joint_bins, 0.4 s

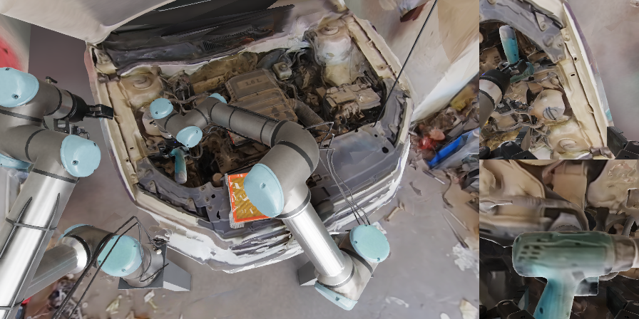R joints 136 -46 65 -111 -92 -156, 445 263 152, 4 1 -100, 38 -93 1, 88. L joints 71 -127 112 -104 -81 -16, 376 444 490, 49 1 -87, -1 100 1, 88. Camera -165 10 1099, 51 -1 -86, -4 -100 -2

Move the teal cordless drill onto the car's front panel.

128 130 130 124 128 128 255 128 128 128 128 128 128 255
